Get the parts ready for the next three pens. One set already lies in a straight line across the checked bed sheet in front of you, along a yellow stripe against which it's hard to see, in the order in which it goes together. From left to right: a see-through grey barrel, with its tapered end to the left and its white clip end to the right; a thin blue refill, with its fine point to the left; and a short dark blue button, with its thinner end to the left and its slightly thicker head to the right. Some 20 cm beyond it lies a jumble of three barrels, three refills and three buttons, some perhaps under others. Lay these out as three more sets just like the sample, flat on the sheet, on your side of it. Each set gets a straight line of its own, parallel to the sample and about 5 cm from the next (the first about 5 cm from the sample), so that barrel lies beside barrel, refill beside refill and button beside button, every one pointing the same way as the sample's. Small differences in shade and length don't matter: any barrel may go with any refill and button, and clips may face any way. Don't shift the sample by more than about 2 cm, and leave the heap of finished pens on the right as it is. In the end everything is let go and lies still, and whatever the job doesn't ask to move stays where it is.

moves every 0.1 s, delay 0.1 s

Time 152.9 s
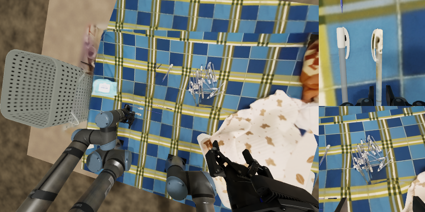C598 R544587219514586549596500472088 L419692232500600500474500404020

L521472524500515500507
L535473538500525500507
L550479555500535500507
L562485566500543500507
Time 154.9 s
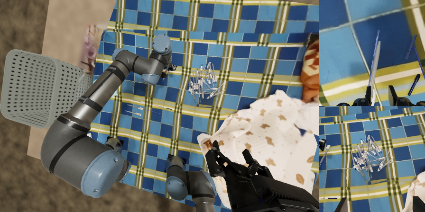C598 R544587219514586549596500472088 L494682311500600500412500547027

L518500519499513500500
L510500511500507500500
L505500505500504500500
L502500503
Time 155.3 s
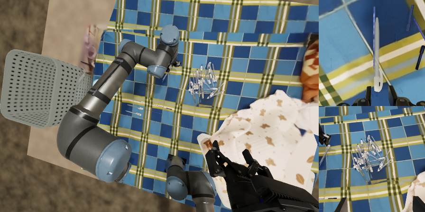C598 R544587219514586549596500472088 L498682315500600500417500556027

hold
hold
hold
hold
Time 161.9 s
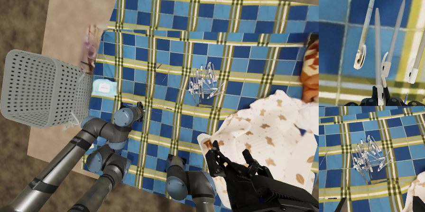C598 R544587219514586549596500472088 L445684233500600500505500600011

L466523443500520500490
L476522459500514500490
L485518475500508500490
L492515486500504500490
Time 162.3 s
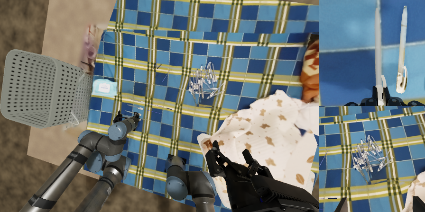C598 R544587219514586549596500472088 L436689218500600500523500597011

L496510492
L498508496
L499505497499501500520
L499503498499500500520
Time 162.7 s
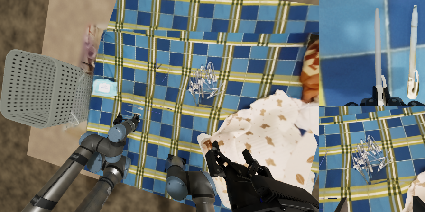C598 R544587219514586549596500472088 L434692216500600500526500597011

L499502498499500500520
L500502498499500500520
L500502498499500500516
hold
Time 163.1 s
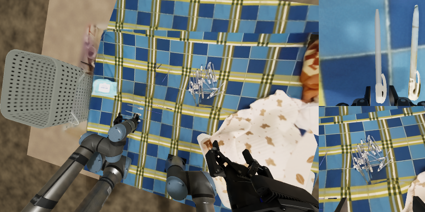C598 R544587219514586549596500472088 L434692216500600500526500597030

hold
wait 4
L500493501
L500487501
L503478506501503500500
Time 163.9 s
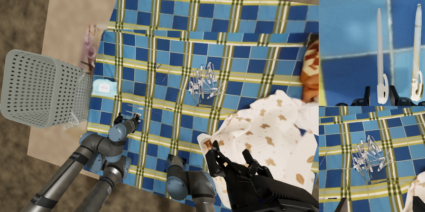C598 R544587219514586549596500472088 L434692215500600499526501597031

L506472511501506500500
L519472530501520500484
L531473549501532500484
L544479570501546500484
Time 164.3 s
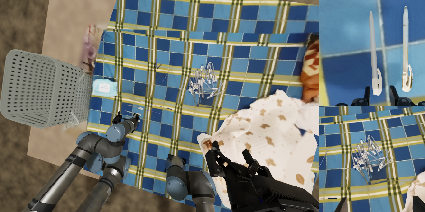C598 R544587219514586549596500472088 L436687218500600499532500595031

L554485585500556500490
L561491595500562500492
L565495600500566500500
L567498603500568500500
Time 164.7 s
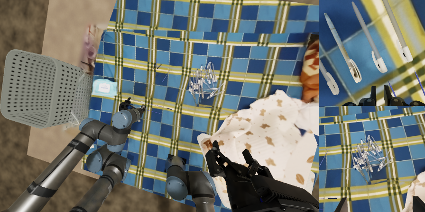C598 R544587219514586549596500472088 L448683237500600500568500573015

L568500604500569500500
L568501604500569500500
L568501604500569500500
L567501603501568500500
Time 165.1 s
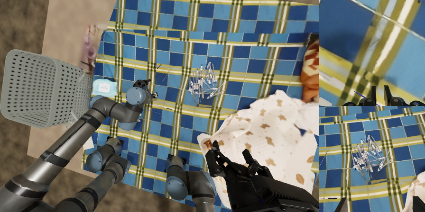C598 R544587219514586549596500472088 L466682265500600499598500518015

L566501602501568500500
L559501591501561500500
L552501580500554500500
L539501559500540500500
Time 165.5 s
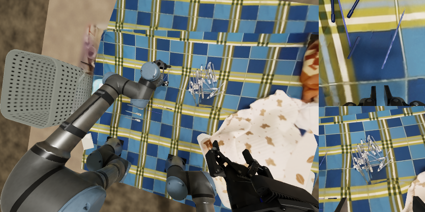C598 R544587219514586549596500472088 L482682288500600500593500464015

L527501541500528500500
L517501525500517500500
L510500514500509500500
L505500507500505500500
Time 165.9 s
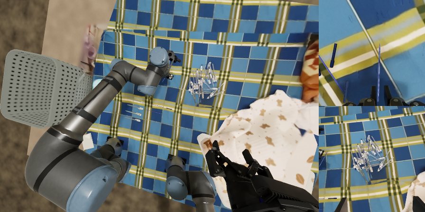C598 R544587219514586549596500472088 L487682297500600500584500445015

L503500504
L502500502
hold
hold
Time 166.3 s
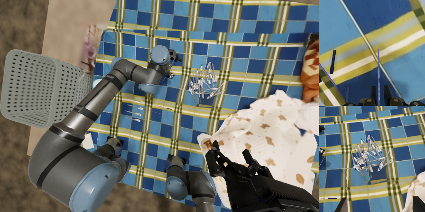C598 R544587219514586549596500472088 L488683298500600500582500443015

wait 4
L499509500
L499518499
L499527500
L499532499
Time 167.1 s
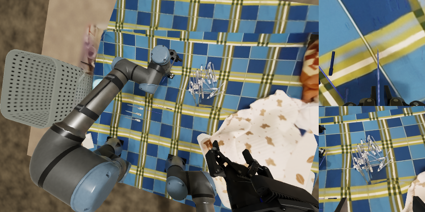C598 R544587219514586549596500472088 L489685298500600500582500442015

L500529499
L500525500
L500518500
L499513500
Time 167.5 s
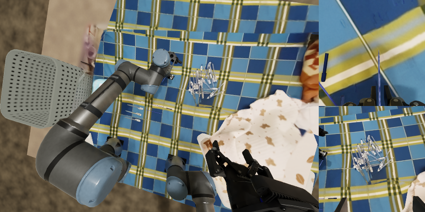C598 R544587219514586549596500472088 L489691298500600500582500442015

L499508499
L499505499
L499503499
hold
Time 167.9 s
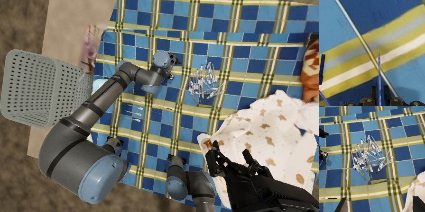C598 R544587219514586549596500472088 L489693298500600500582500442015

hold
hold
hold
hold
hold
hold
L500500501
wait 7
L500500499500499500485
L500500499500499500485
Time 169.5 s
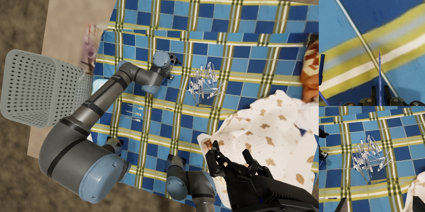C598 R544587219514586549596500472088 L489694298500600500582500443015

L500500499500499500485
hold
L500500499500500500494
hold
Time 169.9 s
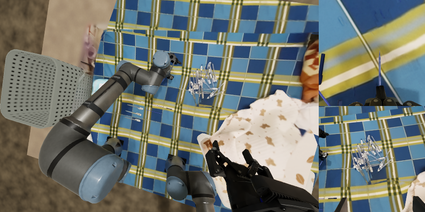C598 R544587219514586549596500472088 L489694298500600500582500443001

L500497500
L500495500
L500485500
L501476500
L501471501
L501469501
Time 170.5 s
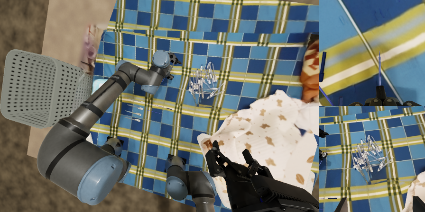C598 R544587219514586549596500472088 L488690298500600500582500443001

L501474501
L501479501
L501485501
L501490501
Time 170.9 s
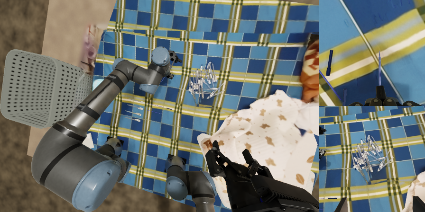C598 R544587219514586549596500472088 L488685298500600500582500443001

L501493501
L501495501
L501497501
hold
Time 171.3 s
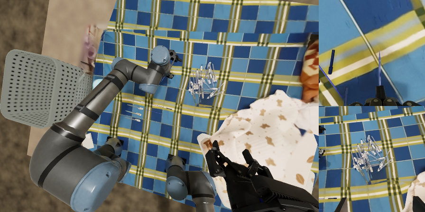C598 R544587219514586549596500472088 L488684298500600500582500443001

hold
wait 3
L498501495500497500499
L496501490500493500499
L489501467500477500499
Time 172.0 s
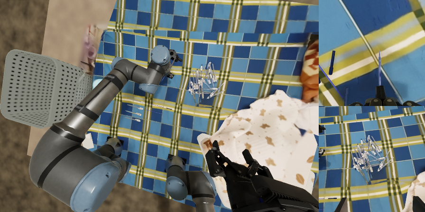C598 R544587219514586549596500472088 L489683298500600500583500444001

L482501446500462500499
L475501423500446500499
L470501406500434500499
L466501396500426500499
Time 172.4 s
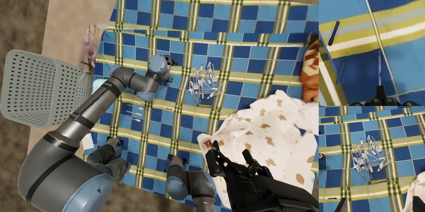C598 R544587219514586549596500472088 L484683284500600500597500474001

L464501389500422500499
L462503386500420500499
L462505385500419500499
L462510385500419500499
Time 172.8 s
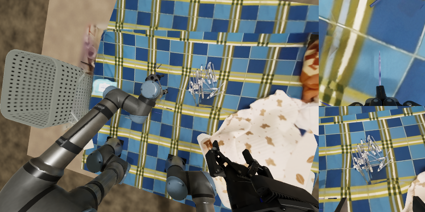C598 R544587219514586549596500472088 L476683262500600500596500529001

L462514386500420500499
L465519397500427500499
L469523408500435500499
L476523431500451500499
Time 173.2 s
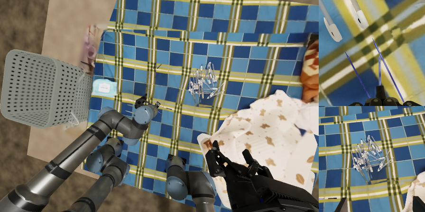C598 R544587219514586549596500472088 L467686233500600500553500585001

L483522451500466500499
L489518470500479500499
L494514483500489500499
L496510491500494500499
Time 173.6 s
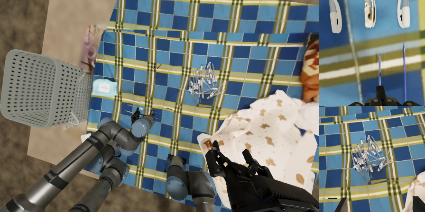C598 R544587219514586549596500472088 L463691222500600500529500596001

L498508496
L498506498499499500519
L499504498499499500519
L499502499499500500519
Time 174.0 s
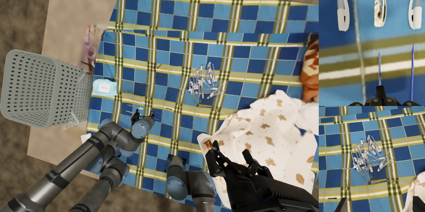C598 R544587219514586549596500472088 L463692221500600500526499597001

L499502499499500500519
L499501499500500500511
L499501499
hold
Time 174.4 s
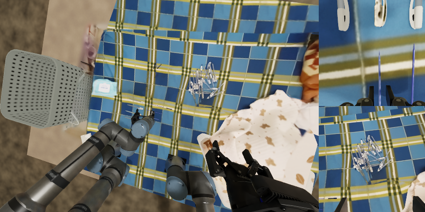C598 R544587219514586549596500472088 L463693221500600500526500597020

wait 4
L500494500
L500487500
L501479505500502500500
L502471510500504500500
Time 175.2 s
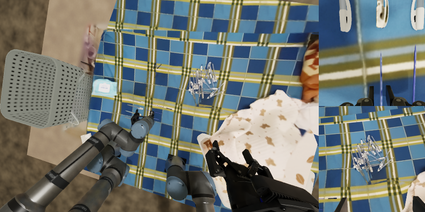C598 R544587219514586549596500472088 L462692221500600500526500597020

L503471532500514500494
L504473552500522500494
L506479574500532500494
L507485590500539500490
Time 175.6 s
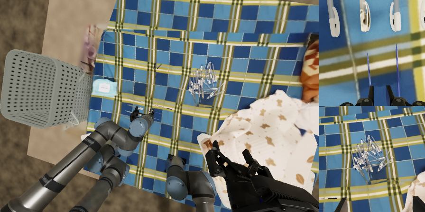C598 R544587219514586549596500472088 L463685229500600500538500593017

L507490600500544500500
L508494606500547500500
L508497609500548500500
L508499610500549500500
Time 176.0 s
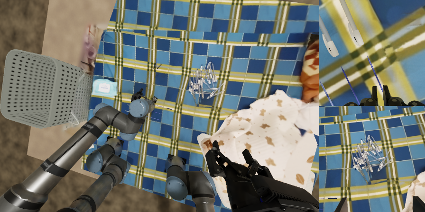C598 R544587219514586549596500472088 L465683249500600500565500576011

L508500610500549501500
L507501610500549501500
L507501609500548501500
L507501608499548500500
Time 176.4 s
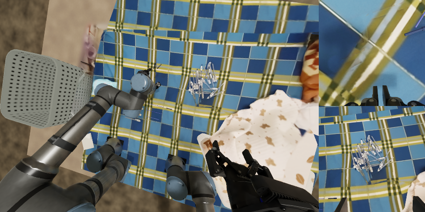C598 R544587219514586549596500472088 L468682276500600500590500544010

L506501597499543500500
L506500586499538500500
L504500564500528500500
L503500545500520500500
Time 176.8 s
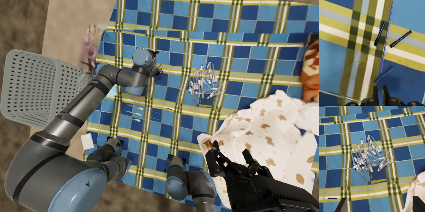C598 R544587219514586549596500472088 L470682299500600500600500509010

L502500527500512500500
L501501515500506500500
L500501508500503500500
L500501504
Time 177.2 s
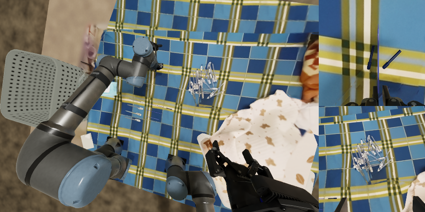C598 R544587219514586549596500472088 L471682308500600500600500497010

hold
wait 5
L500509499
L500518500
L500526500
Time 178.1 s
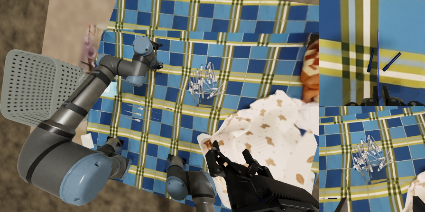C598 R544587219514586549596500472088 L470683308500600500600500496010

L500532499
L500529499
L500524499
L500518499
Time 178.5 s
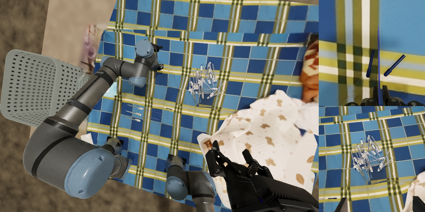C598 R544587219514586549596500472088 L470690309500600500600500496010

L500512499
L500508499
L500505499
L500503499
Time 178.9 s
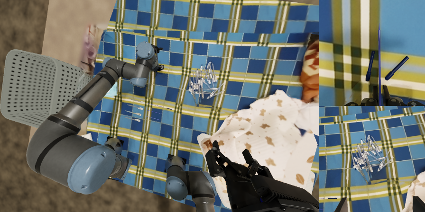C598 R544587219514586549596500472088 L470693308500600500600500496010

hold
hold
hold
hold
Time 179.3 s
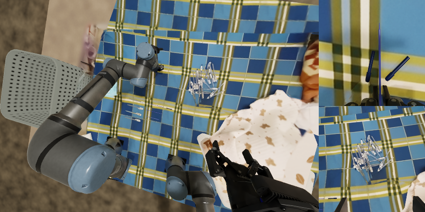C598 R544587219514586549596500472088 L470694308500600500600500496010

L500499500499500500490
L500499500499499500490
L500499500499500500490
hold
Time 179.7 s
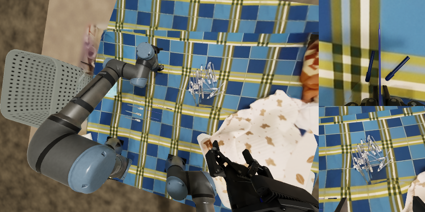C598 R544587219514586549596500472088 L470694308500600500600500496007

L500499500500500500495
hold
L500497500
L500494500
L500485500
L500476500
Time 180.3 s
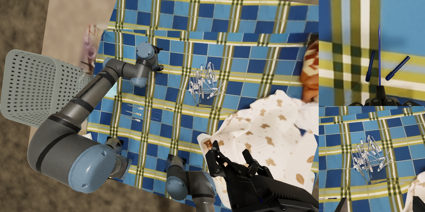C598 R544587219514586549596500472088 L470693308500600499600500496001

L501471501
L500469501
L500474501
L500478501
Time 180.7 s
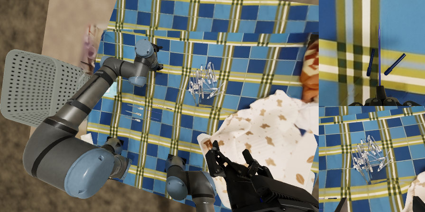C598 R544587219514586549596500472088 L470688308500600499600500496001

L500485501
L500490501
L500493501
L500496501
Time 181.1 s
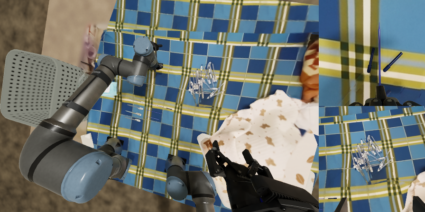C598 R544587219514586549596500472088 L470684308500600499600500496001

L500497501
hold
hold
hold
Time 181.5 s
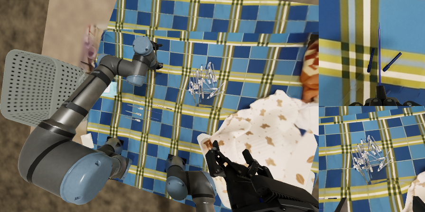C598 R544587219514586549596500472088 L470683308500600500600500496001

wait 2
L500501495500498500498
L500501490500497500498
L499501468500488500498
L499501447500481500498
L499501425500472500498
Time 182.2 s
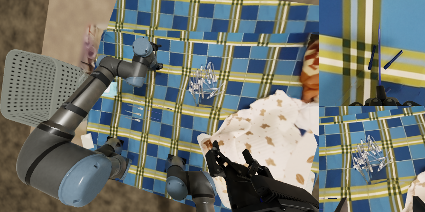C598 R544587219514586549596500472088 L470683306500600500600500500001

L499501408500466500498
L498501398500462500498
L497501392500460500498
L497501389500459500498
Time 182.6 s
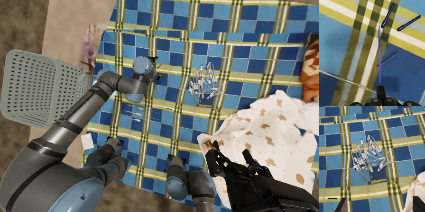C598 R544587219514586549596500472088 L469683283500600500595500530001

L497501388500458500498
L497501387499458500498
L496501387499458500498
L496503387499458500498
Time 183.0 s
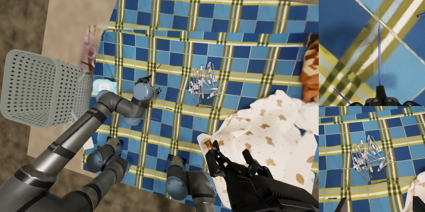C598 R544587219514586549596500472088 L469683260500600500582500557001

L496505387500458500498
L496510389500458500498
L496515390500459500498
L496520402500463500498
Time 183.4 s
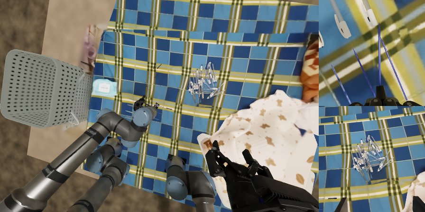C598 R544587219514586549596500472088 L468684230500600500554500584001

L497523413500467500498
L497523435500476500498
L498521454500483500498
L498517471500490500498
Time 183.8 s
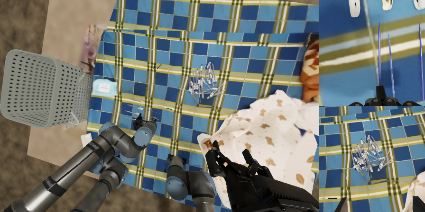C598 R544587219514586549596500472088 L467689211500600500530500595001

L499514483500494500498
L499511491
L499508495
L499506497499500500519
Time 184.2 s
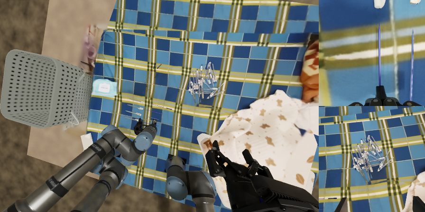C598 R544587219514586549596500472088 L467692207500600501526499597001

L499504498499500500519
L499503498499500500519
L499502498499500500519
L499502498499500500511
